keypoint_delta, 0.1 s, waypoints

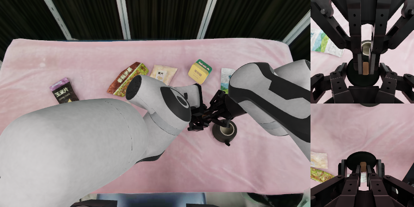R 186 673 227, -50 86 -1, 1 0 -100, 9. L 177 696 231, 70 71 1, 1 0 -100, 56. Camera 862, 1 93 37, 100 -1 0

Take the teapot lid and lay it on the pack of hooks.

R500500502500501492500501506 L502498500499502541500501460
